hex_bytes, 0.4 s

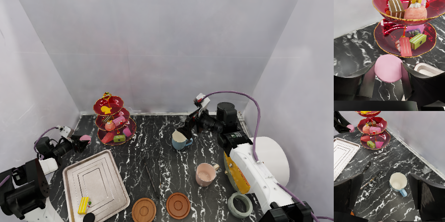R 80 546 475, -77 22 60, 62 1 79, 94. L -450 753 526, 51 17 84, 85 1 -52, 45. Camera 857, 0 71 70, 100 0 0

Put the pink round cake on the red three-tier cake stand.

80080080080080080001179D762A416B877C76CFFF
